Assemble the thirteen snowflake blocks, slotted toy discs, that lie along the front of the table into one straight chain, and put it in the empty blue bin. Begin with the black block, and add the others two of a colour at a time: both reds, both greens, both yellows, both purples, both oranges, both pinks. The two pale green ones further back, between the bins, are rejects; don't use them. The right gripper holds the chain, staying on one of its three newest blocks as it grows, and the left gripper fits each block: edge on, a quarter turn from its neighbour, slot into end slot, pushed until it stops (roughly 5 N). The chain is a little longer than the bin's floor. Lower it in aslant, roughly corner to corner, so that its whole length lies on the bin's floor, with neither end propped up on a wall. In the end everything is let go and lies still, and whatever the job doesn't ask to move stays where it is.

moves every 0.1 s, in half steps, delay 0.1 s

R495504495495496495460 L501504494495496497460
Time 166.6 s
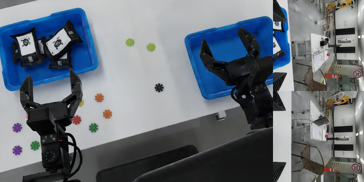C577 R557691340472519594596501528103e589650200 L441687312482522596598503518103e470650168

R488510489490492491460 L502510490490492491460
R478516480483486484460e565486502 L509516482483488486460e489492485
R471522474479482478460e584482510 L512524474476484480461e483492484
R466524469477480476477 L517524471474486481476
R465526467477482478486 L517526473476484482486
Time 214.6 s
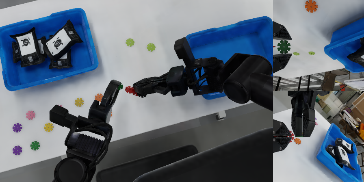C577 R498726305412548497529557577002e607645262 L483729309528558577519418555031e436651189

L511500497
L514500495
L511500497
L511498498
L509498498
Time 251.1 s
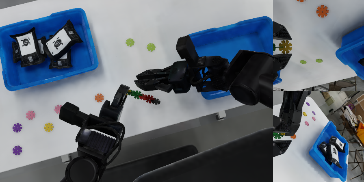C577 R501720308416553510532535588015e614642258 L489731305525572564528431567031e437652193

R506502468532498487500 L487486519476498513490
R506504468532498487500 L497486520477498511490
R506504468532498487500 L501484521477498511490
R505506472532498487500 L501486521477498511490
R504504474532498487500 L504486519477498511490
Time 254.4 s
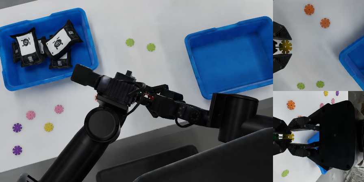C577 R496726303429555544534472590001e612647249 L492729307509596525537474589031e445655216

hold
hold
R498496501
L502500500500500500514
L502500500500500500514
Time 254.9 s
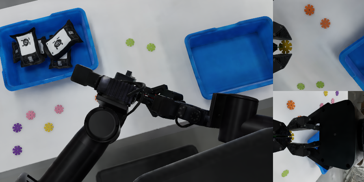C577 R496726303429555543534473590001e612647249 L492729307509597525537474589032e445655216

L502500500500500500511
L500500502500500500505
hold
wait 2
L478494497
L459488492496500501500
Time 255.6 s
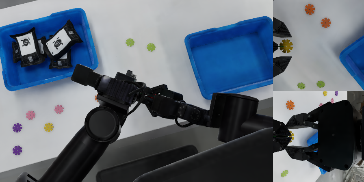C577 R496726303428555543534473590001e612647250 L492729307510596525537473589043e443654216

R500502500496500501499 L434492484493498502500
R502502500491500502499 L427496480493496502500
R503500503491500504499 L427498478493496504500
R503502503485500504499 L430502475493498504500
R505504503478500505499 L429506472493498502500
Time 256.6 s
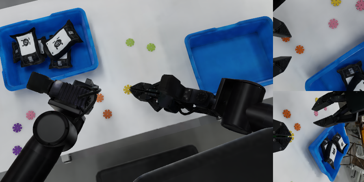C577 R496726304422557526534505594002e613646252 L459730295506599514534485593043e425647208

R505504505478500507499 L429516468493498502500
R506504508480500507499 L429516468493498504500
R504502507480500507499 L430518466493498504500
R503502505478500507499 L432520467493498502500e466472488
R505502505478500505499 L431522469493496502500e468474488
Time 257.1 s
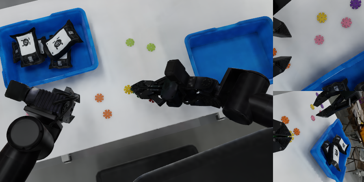C577 R497726304418555514533525591002e611646255 L443734288504600508532491594043e418642204

R505502505478500505499 L431524469493498504500
R505502505478500507499 L433526471493498504500
R503504505480502507499e487506503 L433526471493496504500
R503504505480502505499 L443532474495496505500
R503502503482500506499 L452532478495498503500
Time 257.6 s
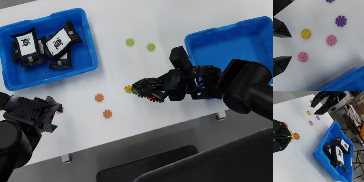C577 R498726305415552504531544585002e609646257 L429741282502600503530496595043e414638203

R503502503485500504499 L462530478493498502500
R503502503487500503499 L466524486
R502502500491500504499 L476518490
R501502502493500504499 L485518492
R500502500493500502499 L489518493
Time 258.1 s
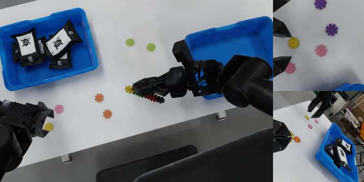C577 R498726305413549499529552581002e607647258 L423746279501600501529499596043e414638203

R500500502494500501499 L493516496
R502500500493500502499 L497514497
R502500500493500502499 L497514497
L495514497
R500500500496500501499 L496512499
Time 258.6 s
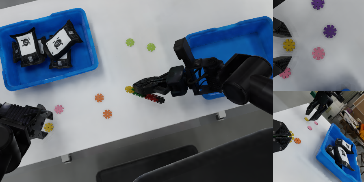C577 R498726306412548498528555578002e606647259 L422750278501600501529499596043e414639204

L498506500
hold
hold
hold
L497508497498500501500
L493514496
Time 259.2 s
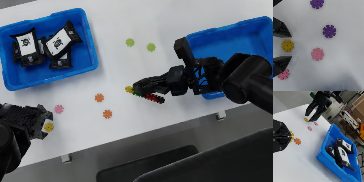C577 R498726305412548497528557578002e606647259 L421751278500600501529499596043e415639205

L494514499
L496512499
L500508500
L502504500
L500502500498500500472
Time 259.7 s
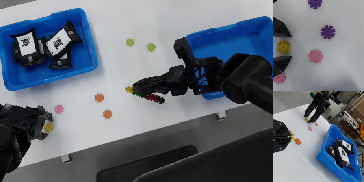C577 R498726305412548497528557578002e606647259 L421754278500600500529500596043e416640206

L500500500498500500472
L500500500500500500479
L502502499500500500486
L500502498500500500486
L501502496500500500486
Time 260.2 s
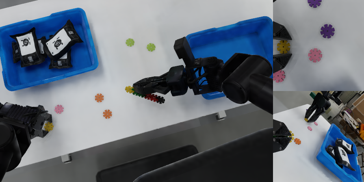C577 R498726305412548497528557578002e606647259 L421753278500600500529500596031e415639205

L504480499
L508460502
L520442519513500497490
L536436531525500492490
L549448526527502490490
L549462526527502490490
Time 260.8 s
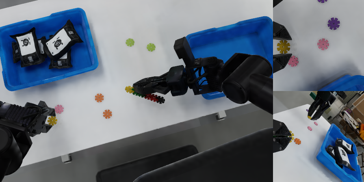C577 R498726305412548497528557578002e606647259 L430740285506598516529482594031e413637199

L541474518522502493490
L540480520520500495490e511506472
L551480529522500493490e519514474
L560480531523500491490
L561484529523502491490
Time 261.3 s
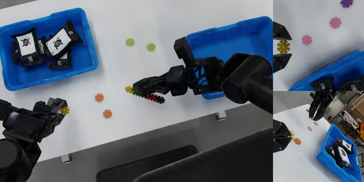C577 R498726305412548497528557578002e606647259 L443734293512592537528462588031e415639193

L562486534525502492490
L562488532523500491490
L567490529523500491490
L567490531523502491490
L567492529521502491490
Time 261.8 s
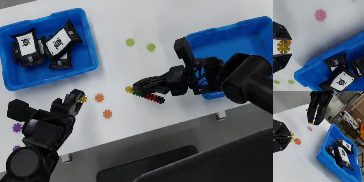C577 R498726305412548497528557578002e606647259 L457731301518582554526443578031e421643190

L563494528525500492490
L566498526527500490490
L560502517521500491490
L550502514518500492490e539522491
L542500514518500492490
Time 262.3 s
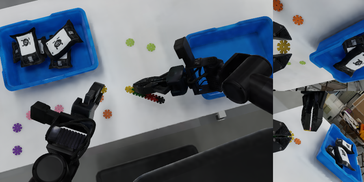C577 R498726305412548497528557578002e606647259 L472729308524566571522425563031e429648189

L535504507516500494490
L527502507513500497490
L518504502507500498490
L514502501
L513502499
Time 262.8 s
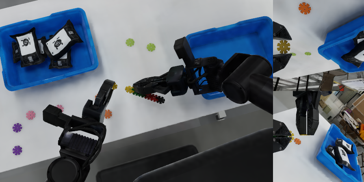C577 R498726305412548497528557578002e606647259 L478729309527558577519419555031e434650188

L516500500
L515500499502500499490
L514500501
L513504499
L508502500
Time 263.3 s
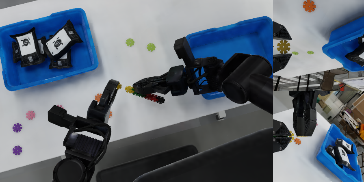C577 R498726305412548497528557578002e606647259 L482729309527557577518418554031e436651188

hold
hold
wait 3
L504500499
L509500496500502502490
L514500493
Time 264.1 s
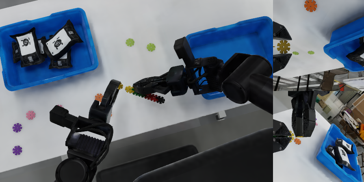C577 R498726305412548497528557578002e606647259 L483729309527558577520418554031e437652188

L515498496
L513498497
L513498497
L509498496
L511498497
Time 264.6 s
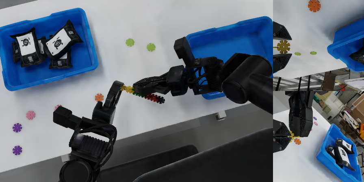C577 R498726305412548497528557578002e606647259 L485729308527558577520418554031e438652188

L511500497
L511500497
L513500497
L515500496
L514500495
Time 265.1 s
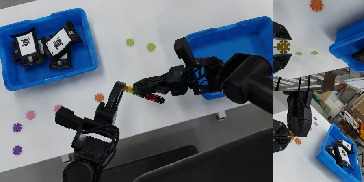C577 R498727305412548497528557577002e606647259 L487729308526558577520418554031e439652188

L512500495
L511500497
L511500497
L509500496
L507500498
L505500497
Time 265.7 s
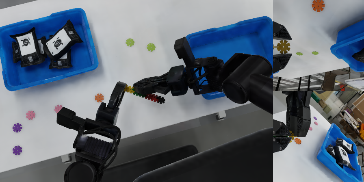C577 R499727305412548497528557577002e606647259 L488729308527558577520418554031e439652188

L504500499
L504500499
R498498500500500500515 L500500500
R498498500500500500515 L498500501
R502488509500500500512 L495500503
R508480516 L484498506
R514474518514500495500 L480498507490498506490
R516474512527500490500 L477498511479498509490
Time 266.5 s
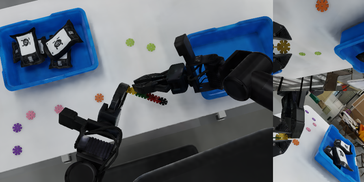C577 R499722308413548499528554580015e609646259 L489731306528561574521421558031e439653189

R516484492534500488500 L472490520479498511490
R515494479534500488500 L470488523479498511490
R512502468532498487500 L479488520476498513490
R508502469532498487500 L489486520476498513490
R505502472532500487500 L499484520477498511490
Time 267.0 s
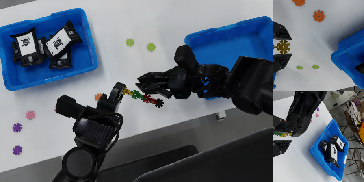C577 R501719306418556516533522592015e617642255 L487731306522580556528440575031e439653195

R507504473532500487500 L498486518477498511490
R507504473532498487500 L500486518477498511490
R506506477532498487500 L502488517477498511490
R498508481525500490500 L504490517482496508490
R494512484520500493500 L503492515486496507490
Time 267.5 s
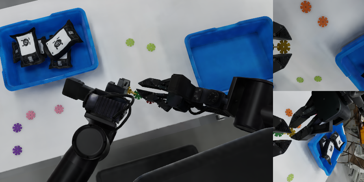C577 R502719303425557533534490594015e619642250 L490730306514592535533462586031e444656206

R493512488518500492500 L502494509486498507490
R495510488514500493500 L500494510490498506490
R496510491512500493500 L497494514493498504490
R496510491514500493500 L494498509488496505490
R498506491509498496500 L493498511493496504490
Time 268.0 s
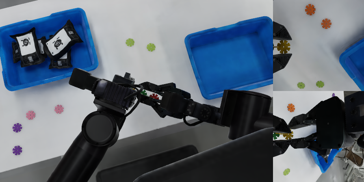C577 R500720302428555542533474591015e618643249 L492730306510597524535474590031e447656212

R500506492 L493496513
R504506499e498504489 L488498507
R505506497e498504489 L486498507
R504506499 L486498507
R504504499 L486498507
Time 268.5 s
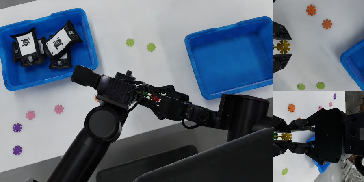C577 R500721301428555542532473591015e617644247 L493729307510597524534474590031e449656214

R504504501 L489500503
R502502500 L491500502
L496500501
hold
hold
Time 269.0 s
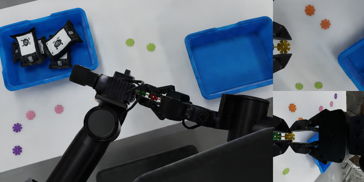C577 R500721301428555542532473591015e617645247 L492729307509597524534474591031e448656214

hold
R488506505
R475510510
R476514513
R483516510
R492514506 Le485494511
R495510503 Le481494512
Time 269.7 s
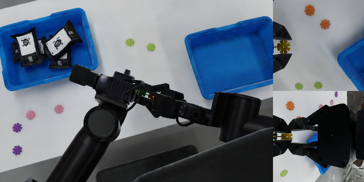C577 R496725303428555542533473591015e613647248 L491730307509597524533475591031e448656215

R498504501500500500485
R498502500500500500485 L504498501
R498500500500500500491
hold
hold
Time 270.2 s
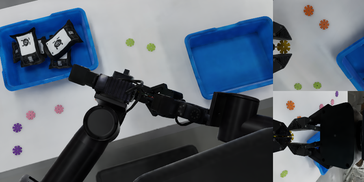C577 R496725304428555542533473591001e612647248 L491729307508597524533475591031e446656216

hold
L502500500500500500514
L502500500500500500514
L502500500500500500511
L500500502500500500505
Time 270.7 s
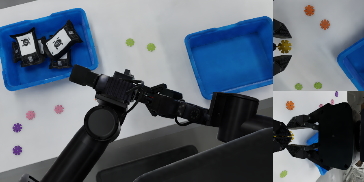C577 R496725304428555542532473591001e612647248 L491729307509597524534475591042e445655216

hold
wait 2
L478494497
L458490494
R502500500496500501499 L431492487495500503500
R502500500491500504499 L423498479493502504500
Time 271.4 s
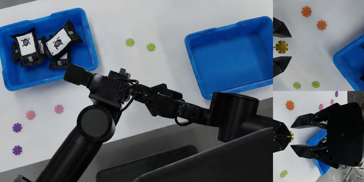C577 R496726303428556541533476591001e612647248 L484728306509597522534476591043e440654214

R503500505489500503499 L422498481493502504500
R504500507485500504499 L423500479493500504500
R504500507480500507499 L423502479495500503500
R506500508480502507499 L425504478495500503500
R504500507480502507499 L424506475495500505500
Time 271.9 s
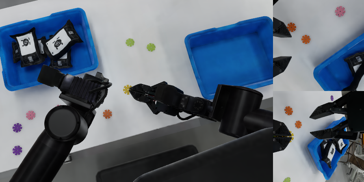C577 R496726303425557533533491594001e612647250 L468728301508598517535481592043e431650211

R504500507480500507499 L424506475495502503500
R504500509480500507499 L426506476495502503500
R504498509480502507499 L421508477495500505500
R504498507479502509499 L424510475495500503500
R502500507480500507499 L424510475495500503500
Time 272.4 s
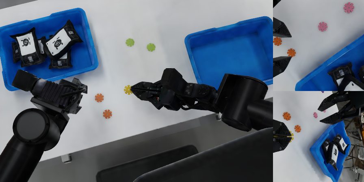C577 R497726303421557521533511594001e612646251 L451729296507599514537485592043e421644207

R502500509480500507499 L422512473495500505500
R502498509477500509499 L422512473495500505500
R504500507480502507499 L424512473495500503500e465468491
R504500509480502507499 L424514473495500503500
R501498504477500509499 L420514474495500505500
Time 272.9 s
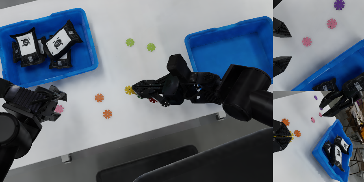C577 R498726304417555510532531589001e610647254 L434732291505599510538489592043e414638205

R502500509480500507499 L424514475495500505500
R502498509480502507499 L423514477495500503500
R502498507478502507499 L425516478495500503500
R502498507480500507499 L423514477495500505500
R502498509484500506499 L427518478495500505500
